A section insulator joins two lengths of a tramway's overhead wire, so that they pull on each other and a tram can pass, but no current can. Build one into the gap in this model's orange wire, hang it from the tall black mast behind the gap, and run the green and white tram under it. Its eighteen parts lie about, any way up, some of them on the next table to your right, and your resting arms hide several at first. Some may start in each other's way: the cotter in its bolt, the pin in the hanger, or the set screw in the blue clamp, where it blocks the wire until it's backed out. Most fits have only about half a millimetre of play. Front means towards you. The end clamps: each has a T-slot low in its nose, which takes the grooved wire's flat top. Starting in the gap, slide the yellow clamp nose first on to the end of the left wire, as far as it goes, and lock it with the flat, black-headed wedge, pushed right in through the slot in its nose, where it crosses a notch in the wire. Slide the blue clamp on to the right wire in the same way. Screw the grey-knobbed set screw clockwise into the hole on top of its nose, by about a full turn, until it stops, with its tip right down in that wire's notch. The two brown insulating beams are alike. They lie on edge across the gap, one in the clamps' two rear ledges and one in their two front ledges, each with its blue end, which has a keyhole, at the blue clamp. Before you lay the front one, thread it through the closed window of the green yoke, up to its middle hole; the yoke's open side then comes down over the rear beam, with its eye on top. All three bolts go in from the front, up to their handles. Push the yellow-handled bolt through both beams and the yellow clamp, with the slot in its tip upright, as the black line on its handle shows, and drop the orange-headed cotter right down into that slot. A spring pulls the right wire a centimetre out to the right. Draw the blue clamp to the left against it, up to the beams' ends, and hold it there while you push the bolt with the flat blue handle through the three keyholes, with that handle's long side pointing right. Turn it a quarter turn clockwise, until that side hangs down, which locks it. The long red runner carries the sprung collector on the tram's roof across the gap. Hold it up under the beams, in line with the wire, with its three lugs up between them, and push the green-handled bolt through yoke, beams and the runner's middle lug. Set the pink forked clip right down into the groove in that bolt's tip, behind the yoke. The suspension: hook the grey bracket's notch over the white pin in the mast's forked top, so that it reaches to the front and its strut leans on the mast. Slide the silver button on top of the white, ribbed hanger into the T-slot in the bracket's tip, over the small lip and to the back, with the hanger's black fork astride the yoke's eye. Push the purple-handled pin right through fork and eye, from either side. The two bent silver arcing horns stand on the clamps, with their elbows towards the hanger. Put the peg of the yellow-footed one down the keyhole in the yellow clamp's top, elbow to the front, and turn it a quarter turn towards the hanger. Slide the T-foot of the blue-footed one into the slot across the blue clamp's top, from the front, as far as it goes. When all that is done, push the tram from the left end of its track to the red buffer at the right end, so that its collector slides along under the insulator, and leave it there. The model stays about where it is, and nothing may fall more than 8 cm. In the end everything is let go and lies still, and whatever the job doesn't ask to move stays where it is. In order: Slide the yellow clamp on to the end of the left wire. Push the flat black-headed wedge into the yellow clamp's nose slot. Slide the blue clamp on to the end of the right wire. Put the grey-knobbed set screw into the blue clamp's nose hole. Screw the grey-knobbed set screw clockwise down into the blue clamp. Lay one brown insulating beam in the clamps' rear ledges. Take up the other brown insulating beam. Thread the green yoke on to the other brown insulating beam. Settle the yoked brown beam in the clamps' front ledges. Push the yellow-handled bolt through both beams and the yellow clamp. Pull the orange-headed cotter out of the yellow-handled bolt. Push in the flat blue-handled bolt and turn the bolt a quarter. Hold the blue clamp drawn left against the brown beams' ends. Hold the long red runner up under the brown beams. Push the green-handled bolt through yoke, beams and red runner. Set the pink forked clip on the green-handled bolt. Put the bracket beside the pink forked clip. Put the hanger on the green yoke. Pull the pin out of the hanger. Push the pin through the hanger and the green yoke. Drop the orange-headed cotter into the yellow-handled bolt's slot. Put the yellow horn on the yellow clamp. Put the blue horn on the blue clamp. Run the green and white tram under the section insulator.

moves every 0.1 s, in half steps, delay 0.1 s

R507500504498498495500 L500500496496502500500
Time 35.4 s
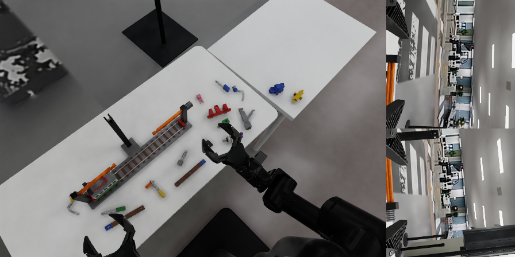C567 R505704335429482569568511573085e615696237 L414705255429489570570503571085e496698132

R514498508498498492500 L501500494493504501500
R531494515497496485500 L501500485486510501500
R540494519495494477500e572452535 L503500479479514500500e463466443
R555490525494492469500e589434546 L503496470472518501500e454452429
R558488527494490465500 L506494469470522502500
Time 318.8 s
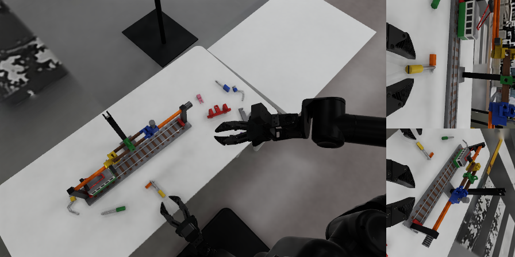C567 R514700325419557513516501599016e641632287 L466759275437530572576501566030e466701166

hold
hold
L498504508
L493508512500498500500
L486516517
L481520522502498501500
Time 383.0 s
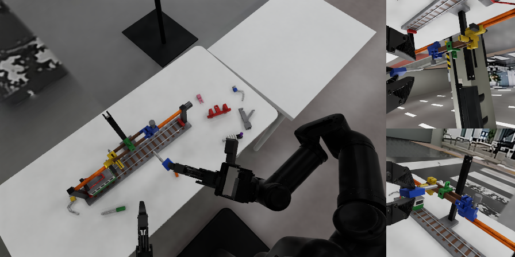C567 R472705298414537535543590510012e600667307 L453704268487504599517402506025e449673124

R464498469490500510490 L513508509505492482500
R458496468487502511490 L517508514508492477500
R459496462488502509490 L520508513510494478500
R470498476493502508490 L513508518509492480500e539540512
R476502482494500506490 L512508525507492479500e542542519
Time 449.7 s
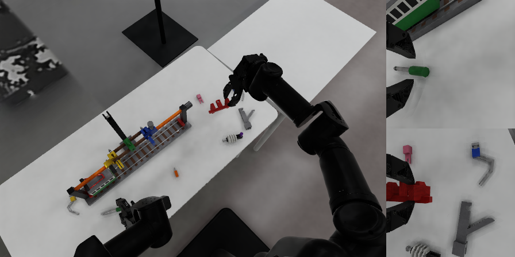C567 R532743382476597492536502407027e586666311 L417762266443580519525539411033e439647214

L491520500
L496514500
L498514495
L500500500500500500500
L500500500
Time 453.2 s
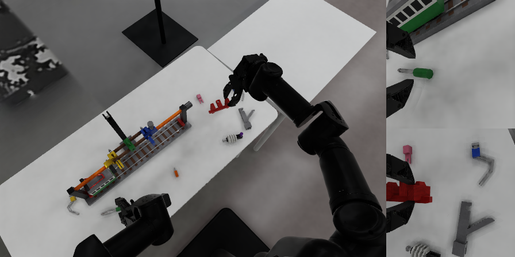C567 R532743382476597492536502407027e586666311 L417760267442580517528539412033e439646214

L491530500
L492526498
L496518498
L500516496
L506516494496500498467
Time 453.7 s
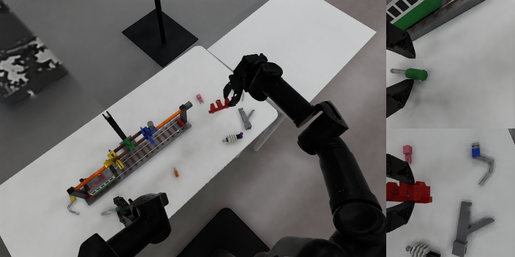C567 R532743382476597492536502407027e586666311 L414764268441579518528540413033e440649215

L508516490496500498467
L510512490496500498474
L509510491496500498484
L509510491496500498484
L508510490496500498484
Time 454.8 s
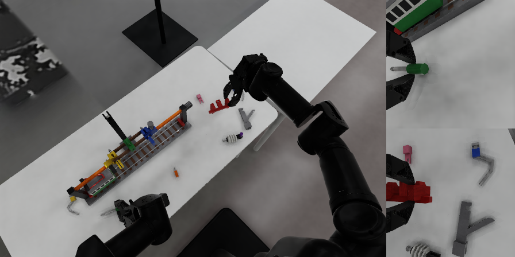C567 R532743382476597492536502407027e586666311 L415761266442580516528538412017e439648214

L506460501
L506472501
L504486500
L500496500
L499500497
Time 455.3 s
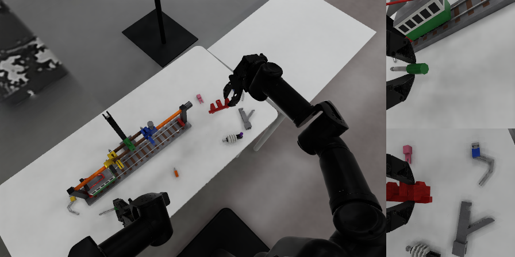C567 R532743382476597492536502407027e586666311 L416753267442580516528538412017e437643214

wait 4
R497494489502500501490
R494490478504498502490
R486482456509496505490
R481476439512498507490
R486482451509496505490
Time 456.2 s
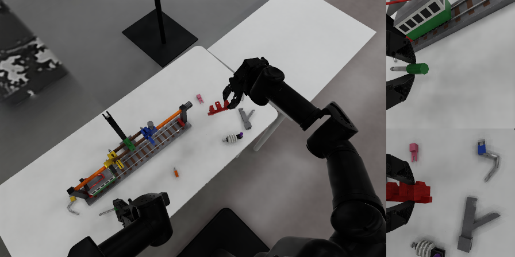C567 R531740377473596496535506407027e594668309 L416753266442580516528538412017e437643213

R482482449508494507490
R476478444513496509490
R471476432516496509490 L500500500
R482488454509496505490
R478488456512496507490
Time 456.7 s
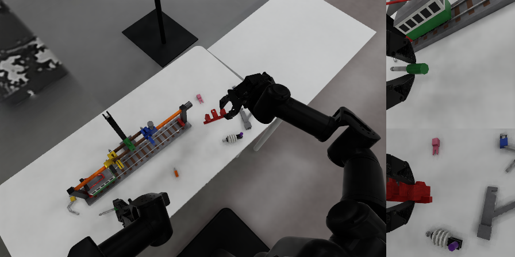C567 R525735363467594505537518409027e608669302 L416753266442580516528538412017e437643213

R471484450518498510490
R462482431518494512490 L499500502
R461486433520492513490
R459486437522494514490
R462490440521494512490
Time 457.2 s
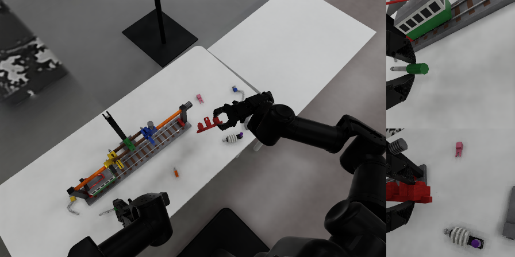C567 R517731351457588520536537414027e616669298 L416753266442580516528538412017e437643213

R463496439522492510490
R456498435523492513490
R463500443519494511490 Le503490506
R459502446519494511490 L506494501504502497490e496484498
R450502445522494514490 L509484505506504497490
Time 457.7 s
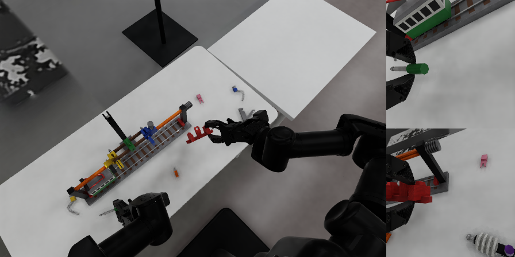C567 R507728339447577535535558426027e620664299 L417753266442580516528538412017e437642213

R457504445516494513490 L510488499505502496490
R457506449518494512490 L521478503508508493490
R449504451524494515490 L529468502515512490490
R459510450515494510490e477522501 L524472502512508491490
R459512455517494511490e471520502 L532468504515512490490
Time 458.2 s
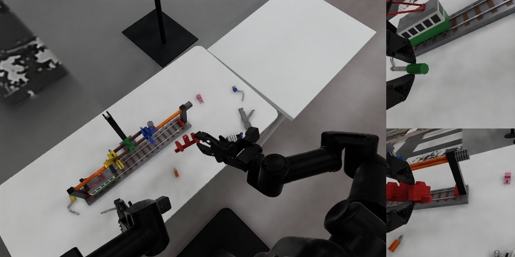C567 R495728328437562547529575440027e616674295 L420748267447581526525544414017e432637208

R446502461526494514490 L541458509521518486490
R459514459517494511490 L530466503516514488490
R459518462518494510490 L529468505516516491490e483458465
R449512468526494514490e455536491 L535464510519520490490e482454458
R457518463515494510490e459524500 L523472504514514492490
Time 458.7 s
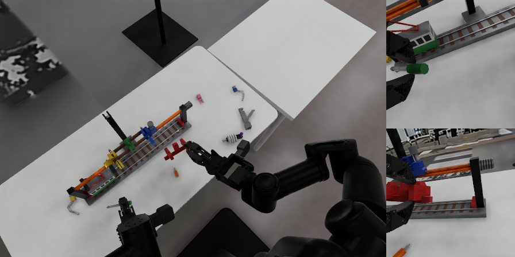C567 R486728322429546554523587456027e610680293 L427740269458580543519554418017e427630198

R457518470518496510490 L522472505513516493490
R442510473528496515490 L530468512518522492490
R456518469518494510490 L522474505515516494490
R456524476518494510490e456524489 L519480503511516497490
R444518481525496516490e441530483 L526474514515524497490
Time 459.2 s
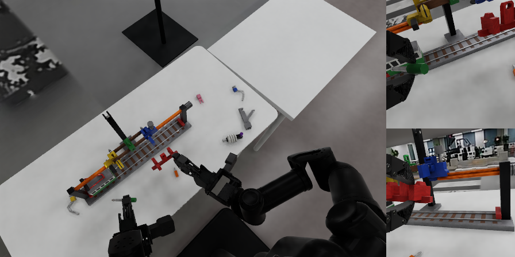C567 R473732314422525558513596475027e598690288 L434732273473574561508565424017e423622188

R450520475519494511490 L518478510511518497490
R450522486518496508490 L517482507510518499490
R438518496523496513490 L525474521514526499490
R451516494516496509490 L515484510510518499490
R458514511511498504490 L508484514508518502490
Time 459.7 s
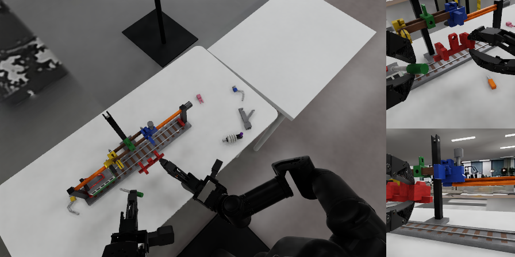C567 R459736310418505557502600494027e584695284 L441725277488567574494574433017e423617184

R448508524511498506490 L518478526511528504490
R441500536506498506490 L518476533511532508490
R450496550 L514482533509530512490
R455488553 L514484537508532514490
R456486547 L510488540506532515490
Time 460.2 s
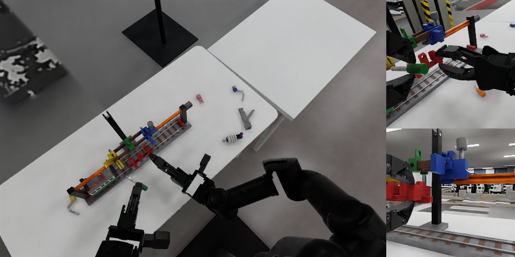C567 R448738318417500556499600499027e574696283 L446720285505559580472578444017e424612186

R465486538 L504494543502530517490
R474484531 L502496547501528519490
R484490516 L497498530500516512490
R491490509 L495504525500508509490
R492494502 L502510526500508509490
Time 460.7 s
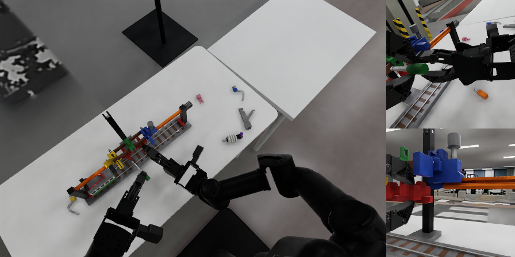C567 R442735325417500556499600500027e569694285 L448719294515559579450574454017e428609194

R494492503 L505510528501510507490
R495494502 L505508516498506504490
R496496500 L502506513499504502490
R496496498 L506506515
R496496498 L506508515
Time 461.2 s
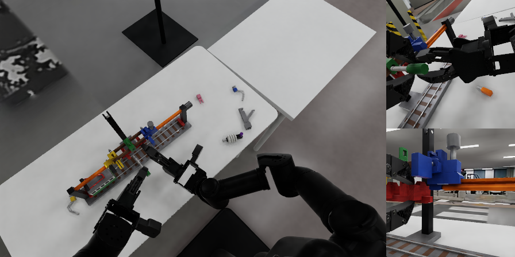C567 R441735326417500556499600500027e568694285 L448720299516561578443570457017e430610199

R496496498 L507508513500502500490
L504506509
L504506509
L507508508e495516497
L506506506e493514496
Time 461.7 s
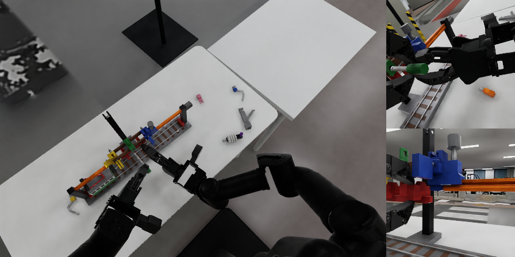C567 R441734326417500556499600499027e568694285 L449722302517561578442570458017e431612202

L504502502
hold
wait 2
R500498500503500499490
R500496500
R501494498
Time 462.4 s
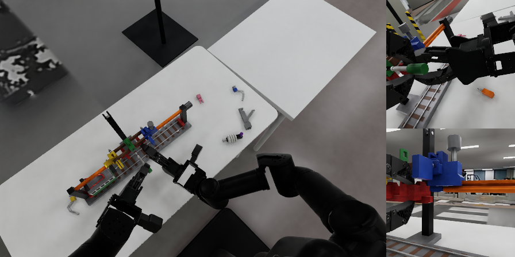C567 R441734326417499557499600500027e568694285 L449722302517561578442570458017e430613201

R502494496503500499490
hold
hold
hold
hold
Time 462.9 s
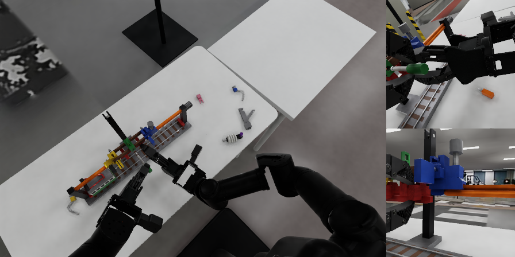C567 R441733325418499557499600501027e568694285 L449722302517561578443570458017e430613201

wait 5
R500498500498498499490
R500492500
R499486502
R498490499
R500492500
hold
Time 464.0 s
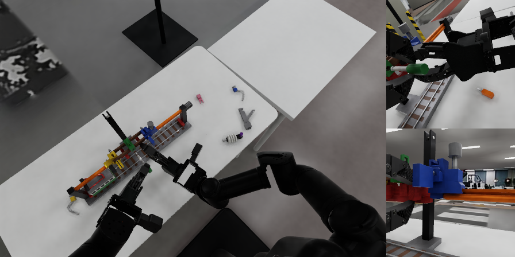C567 R441731325417499556500600501027e569693287 L449722302517561578443570458017e430613201

hold
hold
hold
R498498499501502498490
R498496499
R499492497
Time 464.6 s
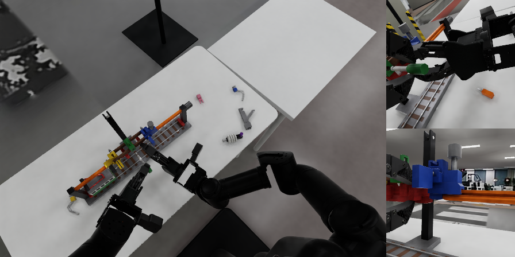C567 R441731326417500556501600501027e569693287 L449722302517561578443570458017e430613201

R499490497498500499490
R499490497
R500490500
R499492502
R499492502
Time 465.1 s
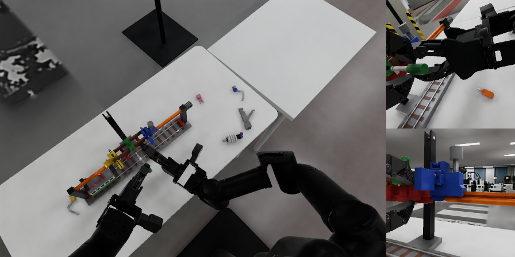C567 R441730325417502556502600499027e570693287 L449722302517561578443570458017e430613201

R499494502
R499494502
R499494502
R499494502
R499494502
R499494502
R499494502
R499496502
R497496501
R497496501
R499496502
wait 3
R499494502
R499490502
R497492501
R499492502
R499492502
R499492502
R497492501
R497492501
R499492502
R500494500
R499494502
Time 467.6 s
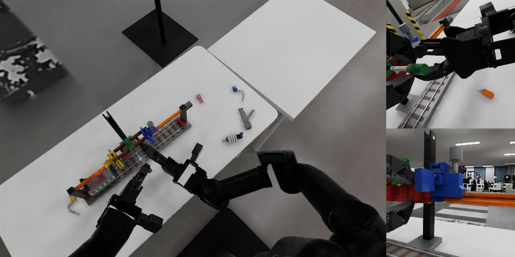C567 R441730325417502556502600499027e570693288 L449722302517561578443570458017e430613201

R497494501
R498496499
R499496502
R499496502
hold
hold
hold
hold
R501498498
R504498497
R504498497
R502498496
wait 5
R499502497498500504490
R496502495494500506490
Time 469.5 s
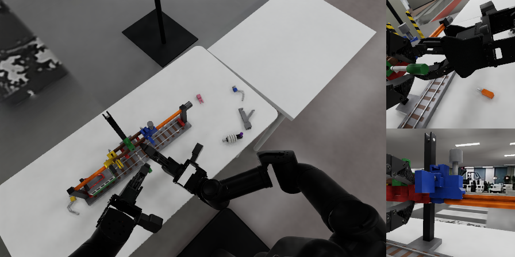C567 R441729325417501556502600500027e570693288 L449722302517561578443570458017e430613201

R496502498495500504490
R496502498
R498504499
R498504499
R498504499
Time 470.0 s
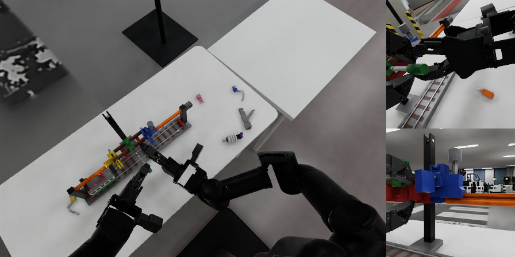C567 R441729325417500556499600498027e570693287 L449722302517561578443570458017e430613201

R498502499
R498502499
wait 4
L498500504
L495500504
L493500508498498499490
L492498511
L493498512
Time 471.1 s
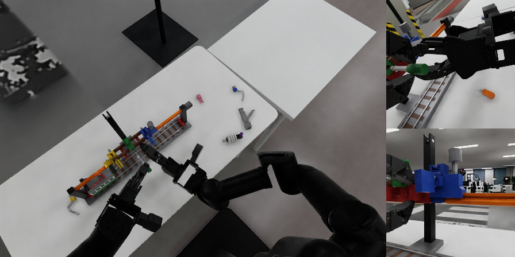C567 R441729325418500557499600498027e570693287 L448722303517561577444570457017e430613201

L495500509
L498502504e494508494
Le495508493
hold
hold
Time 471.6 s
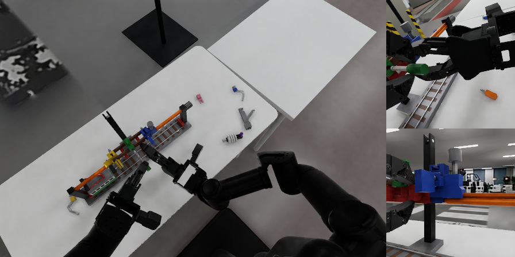C567 R441729325418500557499600498027e570693287 L448722304517561577444570457017e430615201

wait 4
L502500501501498498490
L504502502
L498502504
L496500507
L492498510
L495500509
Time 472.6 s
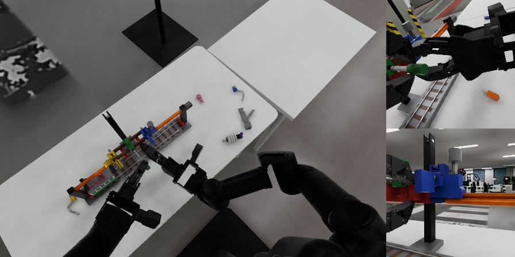C567 R441729325418500557499600498027e570693287 L447723305516561578444571456017e430615201

L496500507
L498500508
L498500508
L499500506e494510494
L500500504e495510493
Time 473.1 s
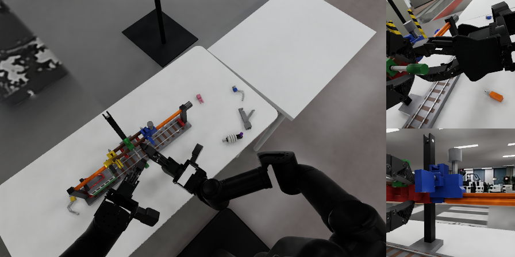C567 R441729325418500557499600498027e570693287 L446723307516561578444570456017e430616202

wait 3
R499502497
R497502496
R497502496
hold
hold
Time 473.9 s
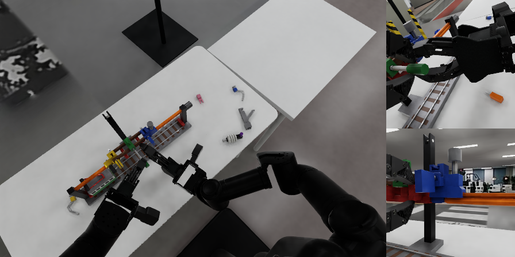C567 R441729324418500557499600498027e570693287 L446723307517561578444571456017e429617201

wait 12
L496500498498506499490
L492500498498512499490
L486496501496510495490
L485494506492504493490
L491492509491498495490
L493492512493492496490
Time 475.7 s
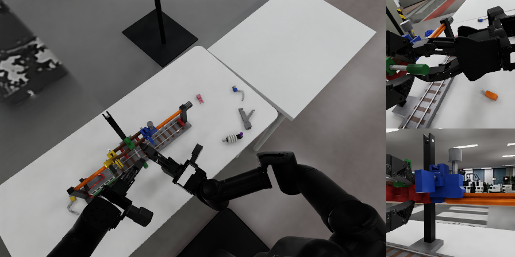C567 R441729324418500557499600498027e570693287 L445722307524563574445572457017e430617201

L496494511497488501490
L496498511503488504490
L494502511508492507490e494512494
L492502511510498510490e492516493
L488500509510504508490
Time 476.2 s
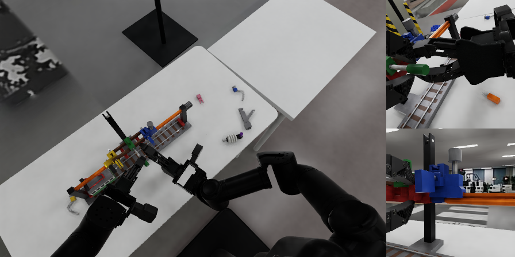C567 R441729325418500557499600498027e570693287 L446723308519563575447571454017e430617202

L483496506507508504490
L480492507502508501490
L479490509498506499490
L479486514495500497490
L478484515493496496490
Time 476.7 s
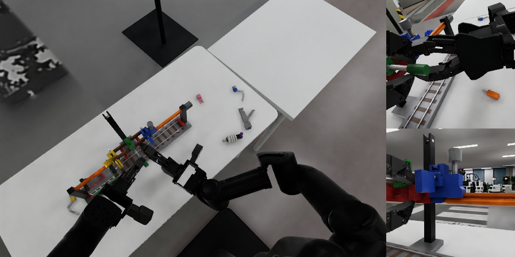C567 R441729325418500557499600498027e570693287 L445724308525563574444571458017e429619202

L481486517497492501490
L481488517504488505490
L483490514508492507490
L495496504505498503490
L494496503
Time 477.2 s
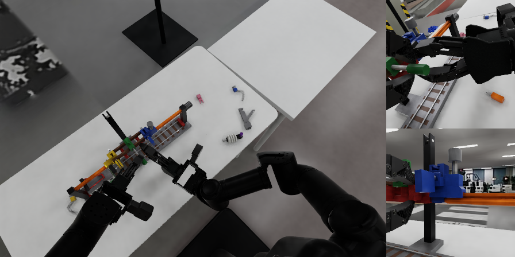C567 R441729325418500557499600498027e570693287 L444723310521564574446571454017e430619202

L494496503e495506493
L494494503
L495494504
L495496504
L495496504
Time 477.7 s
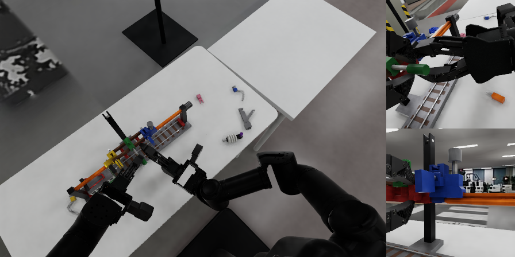C567 R441729325418500557499600498027e570693287 L444723310521563575446571455017e429619201

L496496503
L496496503
L496496503
L496496503
L496498503
L496498503
L496498503
L496498503
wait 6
L500500500
L501504498501498498490
L497502501499504497490
L493502501499510497490
L490500501495508497490
L492498502492506493490
L494498506490498492490
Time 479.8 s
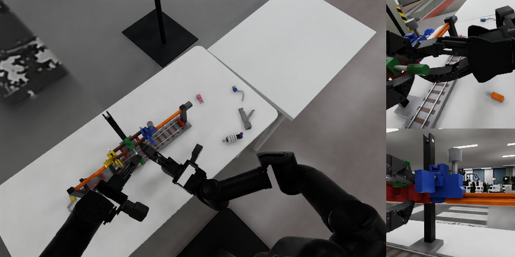C567 R441729325418500557499600498027e570693287 L442722310526564573446572456017e429620202

L495498509491492495490
L497502510497488501490
L496502511503488504490
L493504508506494506490
R499502497 L491504504507500508490e492512489
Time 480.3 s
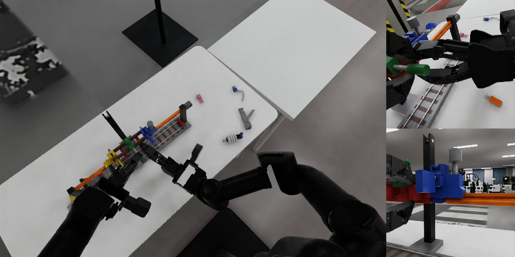C567 R441729325418500557499600498027e570693287 L443722311524565572450572451017e430620203

R499502497 L490502501504502505490e493512492
R499502497 L490500501500502500490
L490500501
L491500504
L492500502
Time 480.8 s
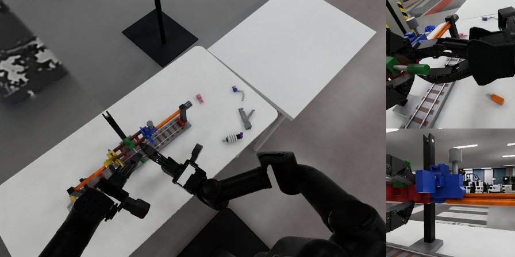C567 R441729325418500557499600498027e570693287 L443723311525565572448572454017e429621202

L492500502
L492500502
L492500502
L492500502
L492500502
L492500502
L492500502
L492500502
L492500502
L492500502
L493500501
L496500498
L497500496
L498500495
L501500494
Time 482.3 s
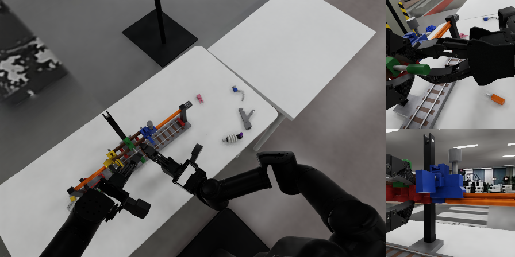C567 R441729325418500557499600498027e570693287 L443722311524564573448572454017e429621202

L504502493
L504502493
L504502493
L504504493
L506504494
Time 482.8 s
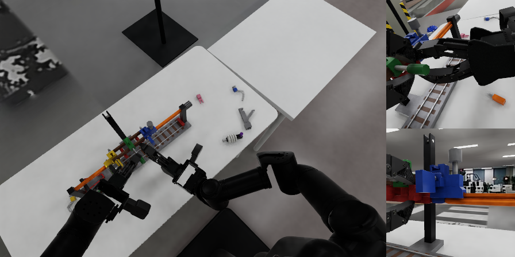C567 R441729325418500557499600498027e570693287 L442722311523564573448571454017e429621201

L506504494
L506504494
L505504496
L505504496
L505504496
L504504497
L504504497
L504504497
L504504497
L503502499
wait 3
L501502498502502501490
L499502497502504501490
L498500499499502497490
L496498503496500495490
L497500505498494499490
L498502508501490503490
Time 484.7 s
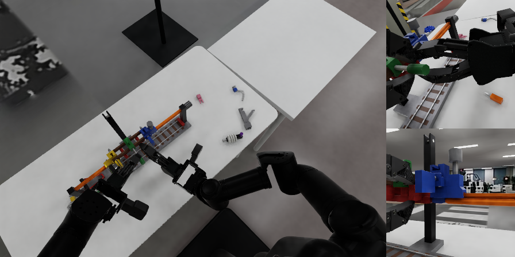C567 R441729325418500557499600498027e570693287 L442722310525565572448572454017e429621201

L502504505504492505490
L500506504508494507490
L496506503508502507490
L492506502508508507490
L490502501502508501490
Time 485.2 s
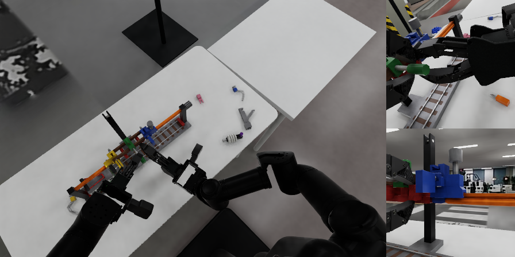C567 R441729325418500557499600498027e570693287 L442723311520563575447572454017e429621201

L490500501496506498490
L490498501496500498490
L494498503496494498490
L494498503
L492498502
